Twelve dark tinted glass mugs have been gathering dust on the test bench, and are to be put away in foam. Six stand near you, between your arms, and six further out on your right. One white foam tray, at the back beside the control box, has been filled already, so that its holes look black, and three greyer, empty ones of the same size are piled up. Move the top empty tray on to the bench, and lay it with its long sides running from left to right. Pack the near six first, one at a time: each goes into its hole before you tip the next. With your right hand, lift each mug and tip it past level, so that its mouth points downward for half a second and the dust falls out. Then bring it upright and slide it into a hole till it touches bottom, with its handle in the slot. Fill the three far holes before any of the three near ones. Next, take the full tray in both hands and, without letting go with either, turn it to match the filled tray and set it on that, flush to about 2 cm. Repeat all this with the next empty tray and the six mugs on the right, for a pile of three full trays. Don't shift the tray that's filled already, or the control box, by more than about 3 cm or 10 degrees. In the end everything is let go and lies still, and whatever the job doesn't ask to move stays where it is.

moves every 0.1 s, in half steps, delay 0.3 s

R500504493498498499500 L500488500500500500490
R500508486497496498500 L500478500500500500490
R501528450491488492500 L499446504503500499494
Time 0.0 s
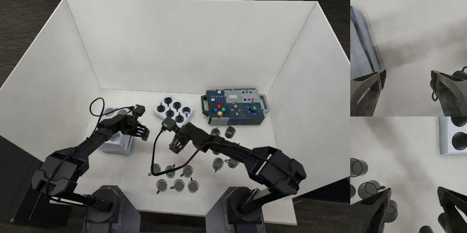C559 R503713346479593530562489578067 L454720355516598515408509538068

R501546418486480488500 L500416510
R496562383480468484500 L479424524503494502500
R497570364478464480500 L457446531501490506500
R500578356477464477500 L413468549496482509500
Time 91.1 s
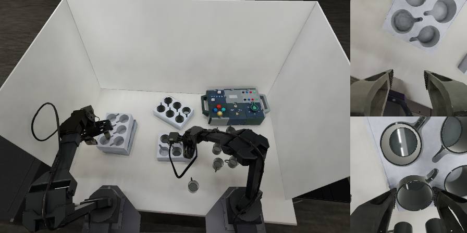C559 R517745345497600500525501597051 L415702340501600501408502461046

R498498510
R499500509
R499500509
R499492509502502501512
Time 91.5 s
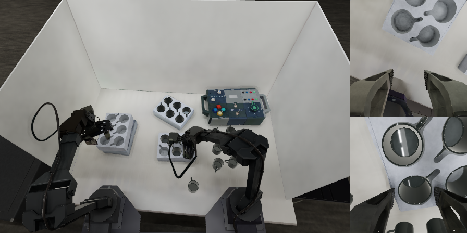C559 R517745345497600500525501597056 L415702340501600501408502461046

R498486510503502502512
R499470504503494502508
R502456494503486502500
R505456455503456502500
R509470414502428501500
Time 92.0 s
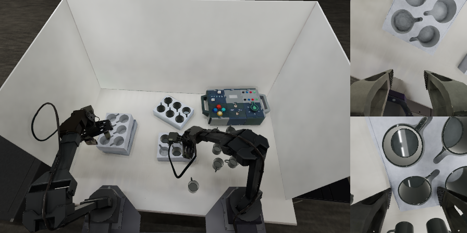C559 R516744345497600499525501597066 L415702340501600501408502461046

R508484372503400499500
R510492351503384499500
R514498347503380499500
R518502347501382498500
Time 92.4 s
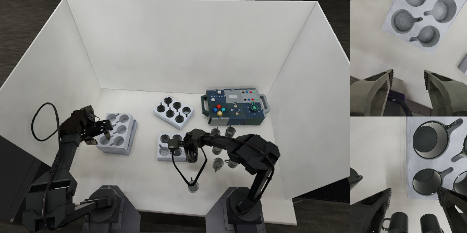C559 R517739336497600500493500600067 L415702340501600501408502461046

R518504379501408498500
R517504409501432498500
R515504450499464497500
R513504475499484497500
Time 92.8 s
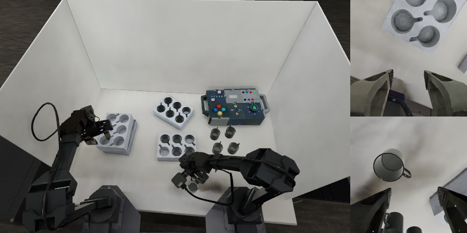C559 R518738307497600501423498564067 L415702340501600501408502461046

R511502491
R509502494
R509502494
R509502494
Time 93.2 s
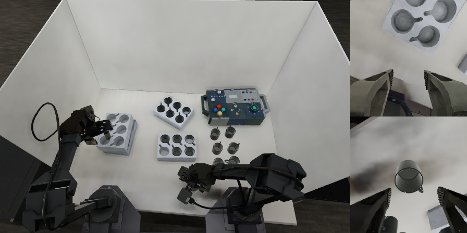C559 R518738302497600501414497552067 L415702340501600501408502461046

R508502496
R505502496
R504502498
hold
hold
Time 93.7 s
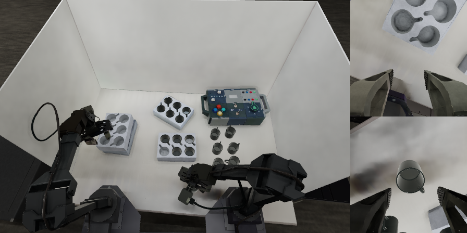C559 R519738301498600501414498551067 L415702340501600501408502461046

hold
R501504498
R504508498
R505528496
R505546496
R504552498
R503552499
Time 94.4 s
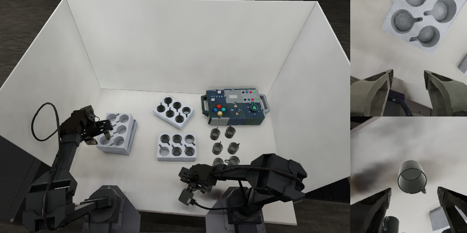C559 R519740301498600501414498551067 L415702340501600501408502461046

R502534501
R503520499
R503510499500502500490
R504506501498502499490
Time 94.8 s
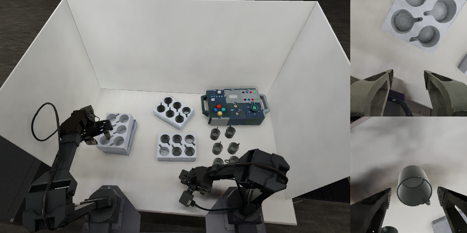C559 R520748300498600501413498550067 L415702340501600501408502461046

R506504499499502497494
R504502501
R503502499
hold
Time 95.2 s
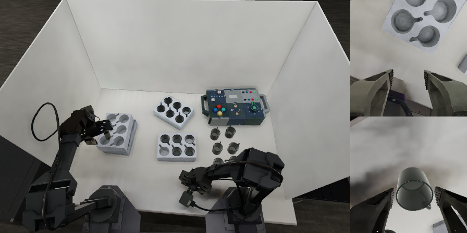C559 R519749300497600501413497549058 L415702340501600501408502461046

R502502501500502500479
R502500501500502500479
R500500500500502500487
R500500500500500500487
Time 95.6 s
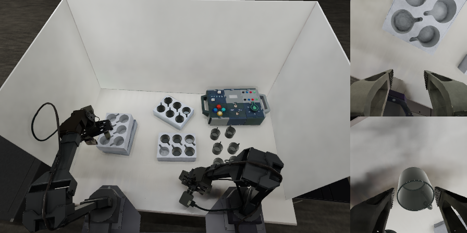C559 R520749300498600501413498550054 L415702340501600501408502461046

R500500500500500500487
R502492501
R500484500
R500452500
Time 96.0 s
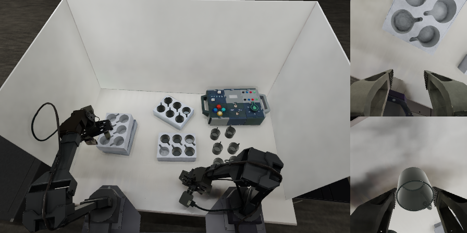C559 R520749300498600501414498550050 L415702340501600501408502461046

R497426501
R488414506503500507490
R475414512506498512490
R433432537519494535490
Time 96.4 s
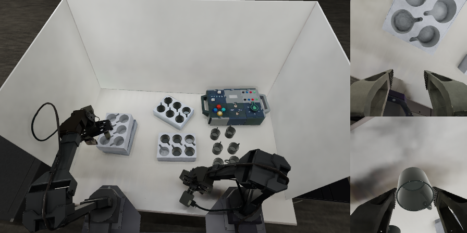C559 R521745300499600500414499551050 L415702340501600501408502461046

R398450556530490555490
R363444578544486577490
R348428590551486589490
R356404588557488593490
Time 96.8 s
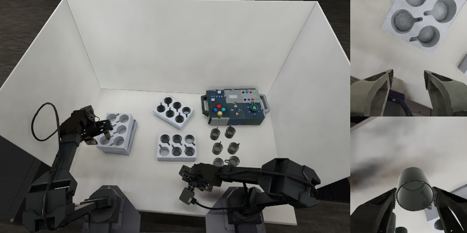C559 R516733303488599507414486549050 L415702340501600501408502461046

R370388585561492591490
R392368576562496589490
R409352568565500589490
R436336553568502588490
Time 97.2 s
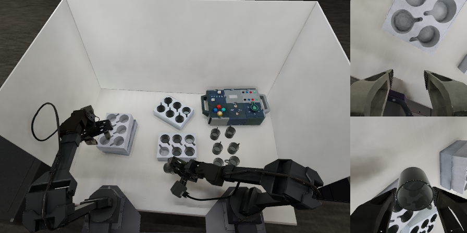C559 R492720317440574531432433528050 L415702340501600501408502461046

R456328543568502588490
R485326526568504588490
R501326516568506588490
R515344503560506578490
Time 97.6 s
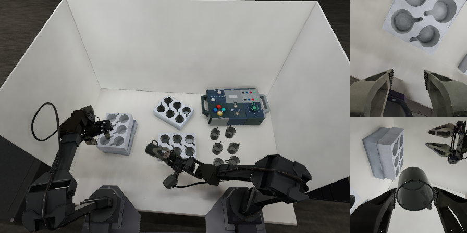C559 R477695328415517549476403493050 L415702340501600501408502461046

R526368494553506568490
R522414493534506546490
R514448497521504526490
R504472498510502514490
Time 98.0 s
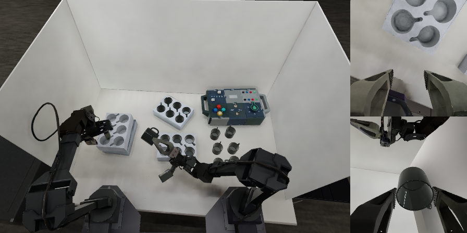C559 R478669329422459547521412458050 L415702340501600501408502461046

R502478501506500509490
R499482502505500506490
R499484502504500505490
R501484503504502505490
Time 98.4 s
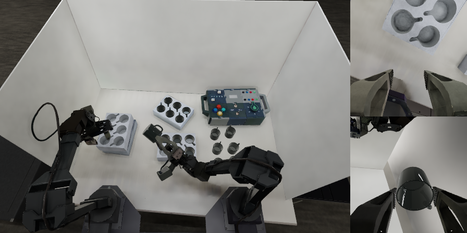C559 R481663328429444543531420448050 L415702340501600501408502461046

R502482501504502505490
R501486503
R500490500
R500492500
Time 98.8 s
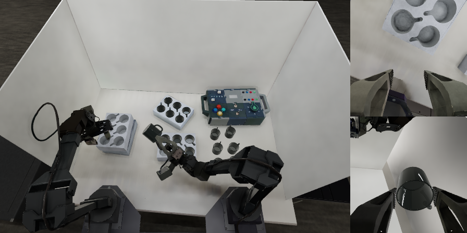C559 R480662329430443543532421447050 L415702340501600501408502461046

R501496498
R501496498
R501496498
hold
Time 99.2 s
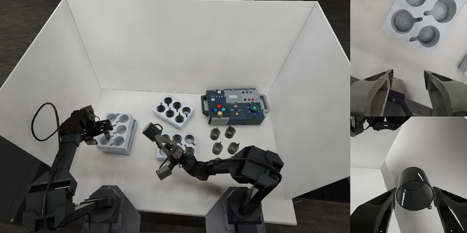C559 R480661329431442543533422447050 L415702340501600501408502461046

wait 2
R495508504498500496490
R490516510495502489490
R474556531486506464490
R462590552477510442490
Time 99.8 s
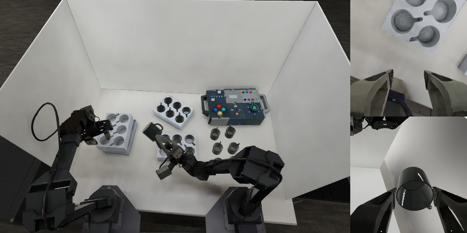C559 R481661329431442543533422446050 L415702340501600501408502461046

R462632561467512421490
R470658562462512408490
R490672549457508400490
R509672540455506400490
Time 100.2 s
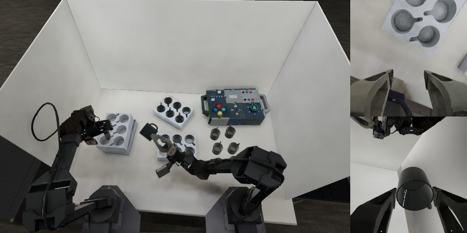C559 R475671334421464550510412454050 L415702340501600501408502461046

R532664520453502402490
R548658504451498405490
R561634489453496414490
R567616481455496420490
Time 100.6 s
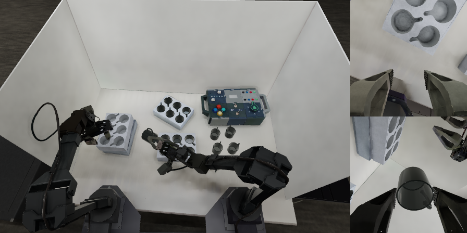C559 R473701343421527555454414477050 L415702340501600501408502461046

R552586488465496442490
R537562496475498459490
R521544505483502476490
R515536510488502482490
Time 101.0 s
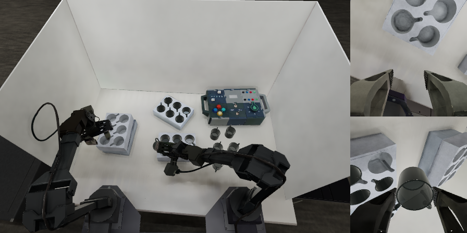C559 R482722341446574539418443494050 L415702340501600501408502461046

R509524508492502490490
R508516503495500494490
R506512502
R506510499
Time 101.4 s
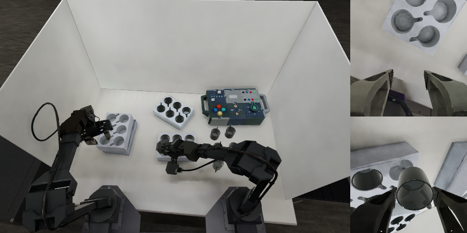C559 R485729342458585532410456499050 L415702340501600501408502461046

R504508501
R504508501
R504506501
R503504499
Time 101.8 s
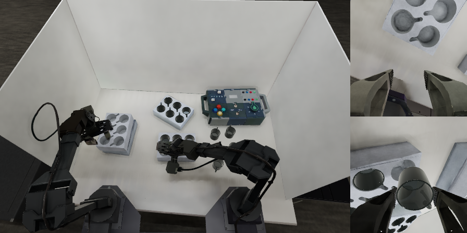C559 R486730342459586531410457499050 L415702340501600501408502461046

hold
hold
hold
hold
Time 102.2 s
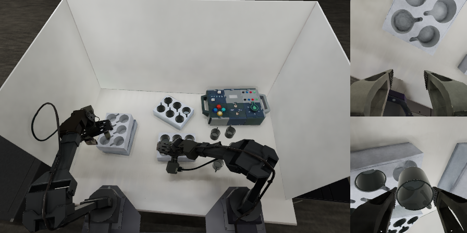C559 R486731343459586530409457500050 L415702340501600501408502461046

R498506499498500496490
R497510498495500494490
R496514499495502494490
R496516499495500494490
R497514498496500492490
R497512498493500493490
R499508497493500493490
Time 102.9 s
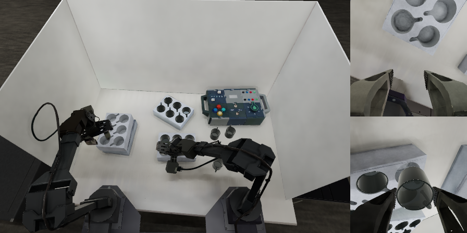C559 R486733343463588528408461501050 L415702340501600501408502461046

R499506497493500493490
R502504497492498490490
R502504497492500490490
R502502497491500489490
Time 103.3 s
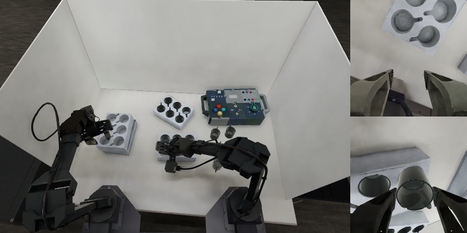C559 R486735343468591524406466503050 L415702340501600501408502461046

R503502495489500488490
R505504493487500486490
R506504495486500485490
R506506495485500483490
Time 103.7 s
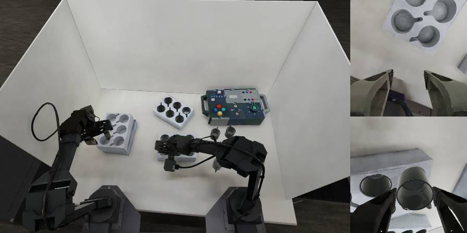C559 R486735343472594520404471504050 L415702340501600501408502461046

R503506495485500483490
R503506495484500481490
R505508496484500481490
R505512496485500480490
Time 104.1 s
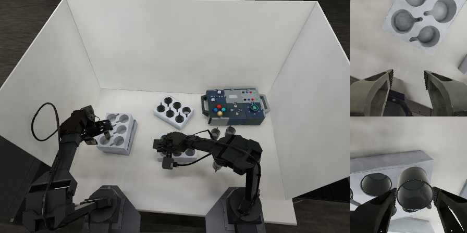C559 R486736343480597514402479506050 L415702340501600501408502461046

R503512495484500481490
R502516497485500483490
R501518498489500485490
R502520497491502489490
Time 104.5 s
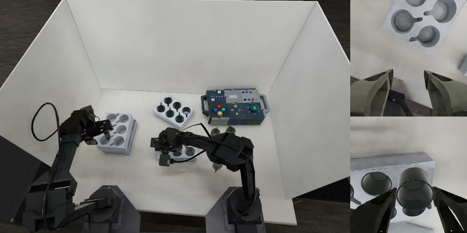C559 R485736344489599506401489507050 L415702340501600501408502461046

R501520498495502494490
R500520500
R498518503
R497518505
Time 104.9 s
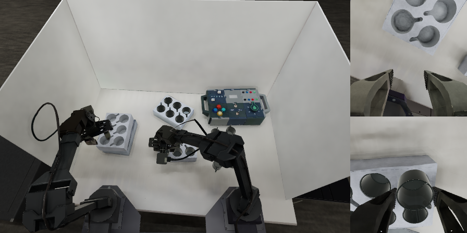C559 R484740344497600499400497507050 L415702340501600501408502461046

R493514507
R494506505
R495498504
R498496503
